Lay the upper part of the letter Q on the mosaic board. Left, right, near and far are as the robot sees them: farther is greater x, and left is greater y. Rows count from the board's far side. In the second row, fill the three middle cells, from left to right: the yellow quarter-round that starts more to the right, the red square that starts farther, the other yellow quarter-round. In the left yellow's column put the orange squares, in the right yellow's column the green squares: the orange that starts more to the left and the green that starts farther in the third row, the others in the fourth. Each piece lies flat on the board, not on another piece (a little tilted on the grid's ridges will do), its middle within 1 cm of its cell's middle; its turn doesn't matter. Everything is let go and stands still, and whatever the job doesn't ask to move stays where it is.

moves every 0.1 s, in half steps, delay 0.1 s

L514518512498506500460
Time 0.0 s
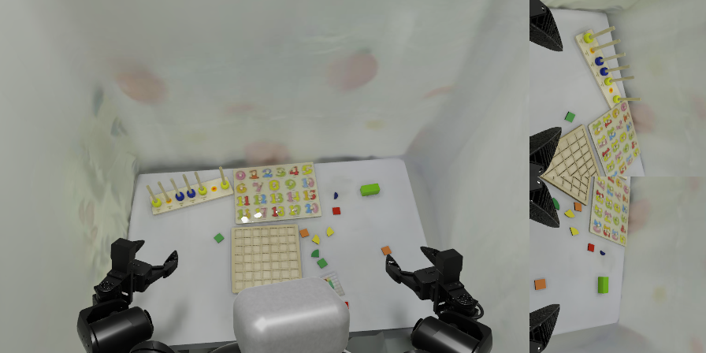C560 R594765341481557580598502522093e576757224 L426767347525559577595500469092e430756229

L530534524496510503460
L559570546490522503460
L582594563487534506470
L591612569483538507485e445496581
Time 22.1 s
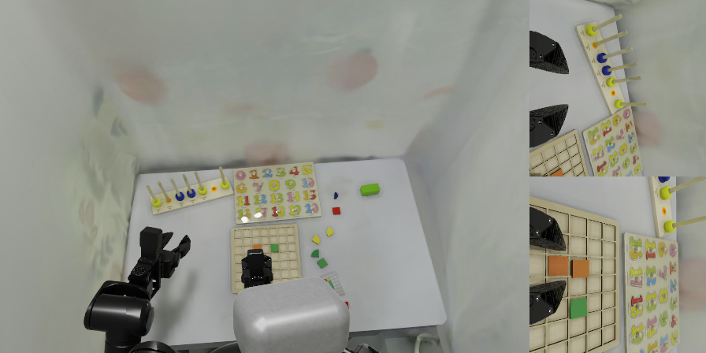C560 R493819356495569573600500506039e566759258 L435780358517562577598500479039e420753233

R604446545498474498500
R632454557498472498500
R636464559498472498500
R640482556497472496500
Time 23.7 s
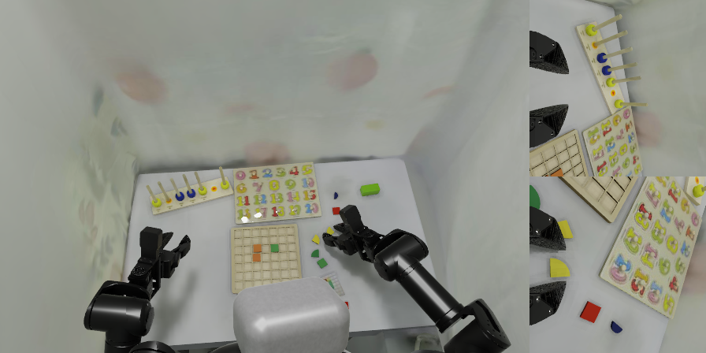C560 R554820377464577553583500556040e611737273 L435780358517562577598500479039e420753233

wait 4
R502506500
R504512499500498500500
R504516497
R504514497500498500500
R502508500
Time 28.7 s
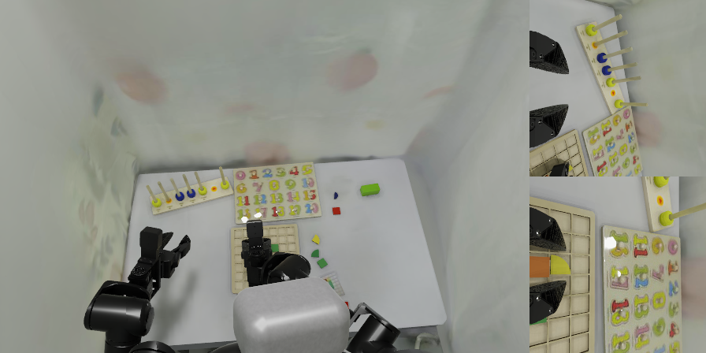C560 R493818369495577563600500507039e567753277 L435780358517562577598500479039e420753233

R610450467502468500500
R641470455502466498500
R639480453502466500500
R642500449500464500500
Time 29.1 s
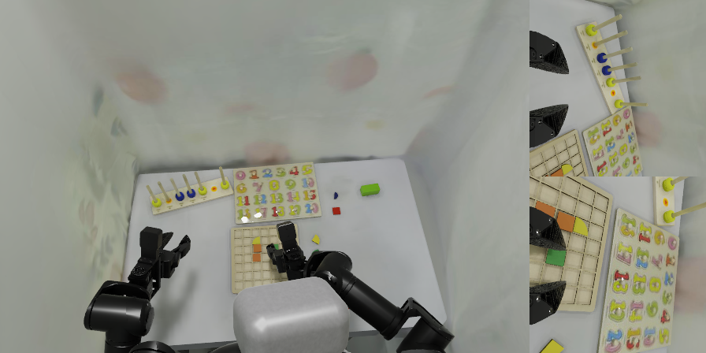C560 R517812361479577561595501531039e595747272 L435780358517562577598500479039e420753233

R642510451500464498500e636428433
R623526459501472496500e596440437
R598536463500478498500
R557538473498488500500
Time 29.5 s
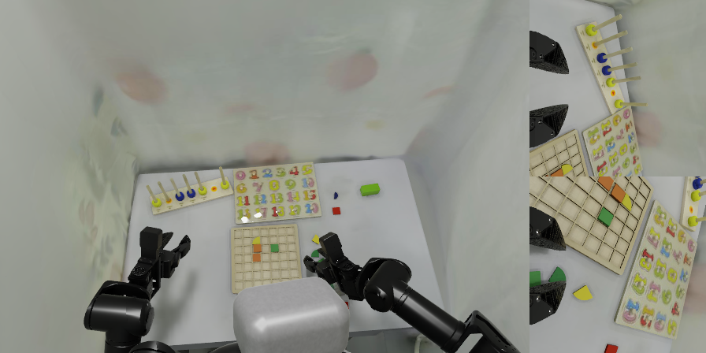C560 R541815353466576556585500552039e617736263 L435780358517562577598500479039e420753233

R534538485498496498500
R504522489
R503510493
hold
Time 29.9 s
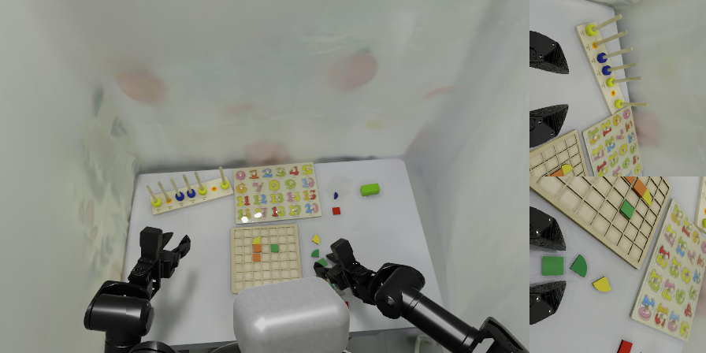C560 R545820351465577554584500554039e620733261 L435780358517562577598500479039e420753233

hold
R500508498
R501514496
R501516496
R501516494
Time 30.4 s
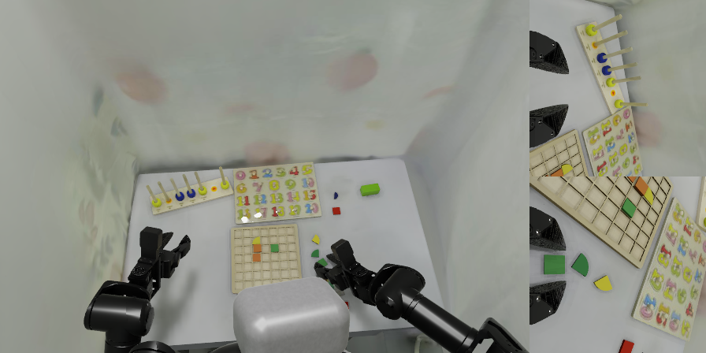C560 R546822351466577554584500553039e620733260 L435780358517562577598500479039e420753233

R499512496
R499512496
R498512498
R498510498
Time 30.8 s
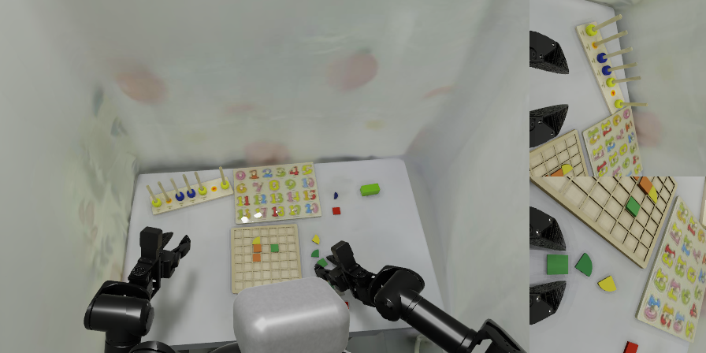C560 R546824351466577554584500553039e620734260 L435780358517562577598500479039e420753233

R497504496500502500474
R498500498500502500474
R497500496498500500480
R500500498498500500491
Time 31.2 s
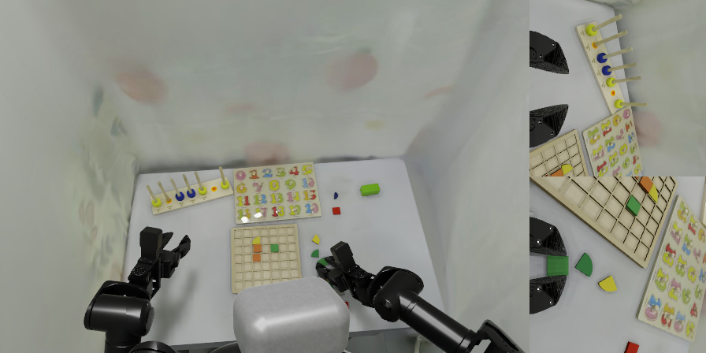C560 R546824351466576555585500553024e619734260 L435780358517562577598500479039e420753233

R500502498500500500491
R500502498500500500491
hold
hold
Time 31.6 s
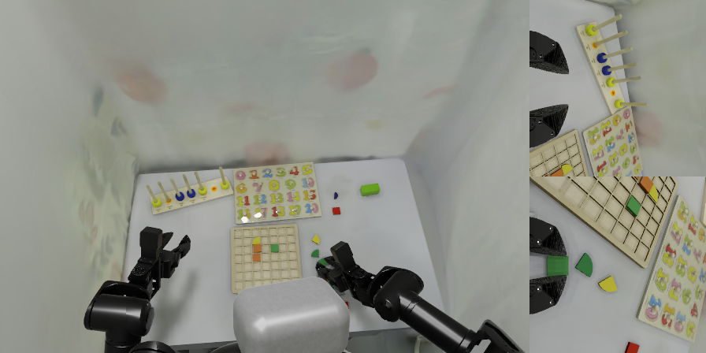C560 R546824351466576555585500553024e618735260 L435780358517562577598500479039e420753233

hold
R488482500500504500490
R478464501500508500490
R429450515500524502490
R391448526502538502490
R352462524503542506490
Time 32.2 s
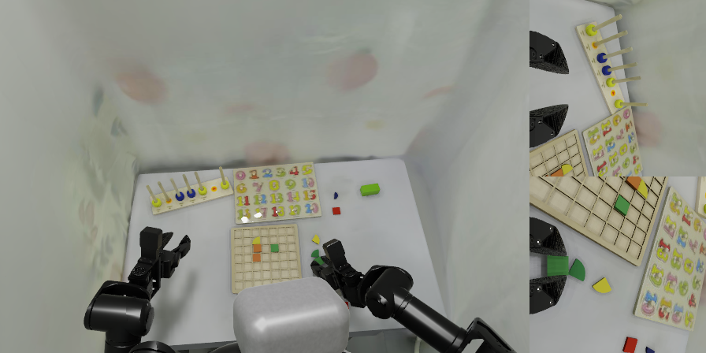C560 R535817352477578559593499537024e609742261 L435780358517562577598500479039e420753233

R360482523503546504490e331598503
R379506516501540504490e337574494
R399518511499534504490
R445526508498520500490
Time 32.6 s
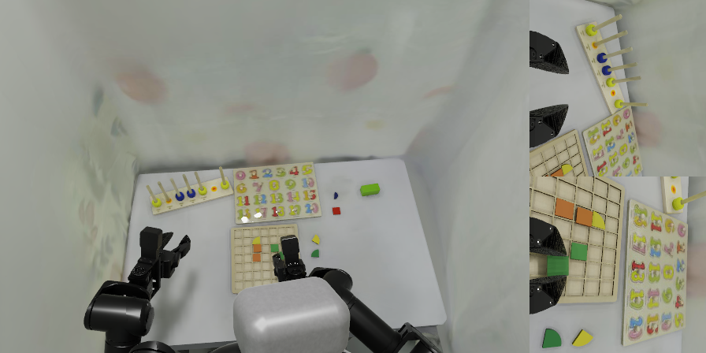C560 R511817356494576564600500509024e583756263 L435780358517562577598500479039e420753233

R466526501498508500490
R497522505
R499516504
R501506504e509496509
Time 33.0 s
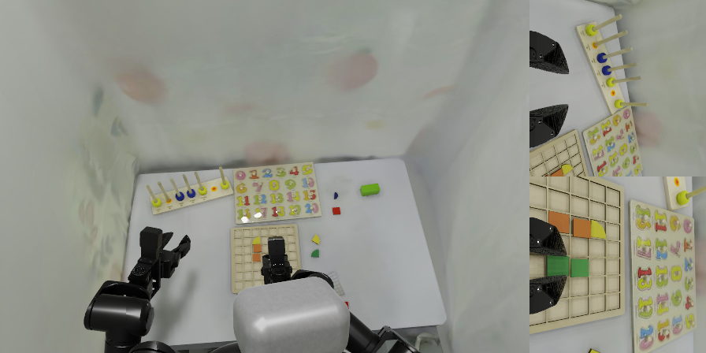C560 R507822356496577563600500506024e574758263 L435780358517562577598500479039e420753233

Re509496509
R501498504
R503498506
R503498506
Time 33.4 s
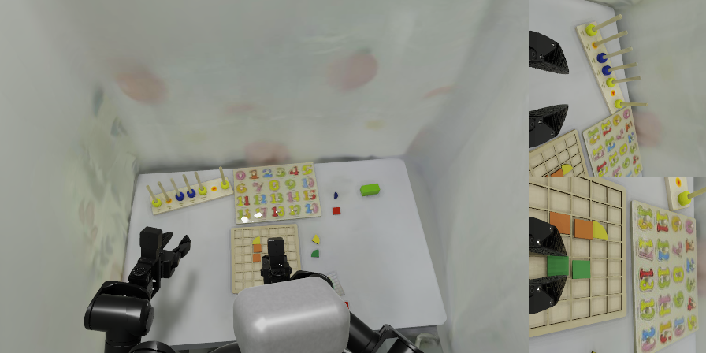C560 R506822356496577563600500506024e575758264 L435780358517562577598500479039e420753233

R503498504
R503498504
hold
hold
hold
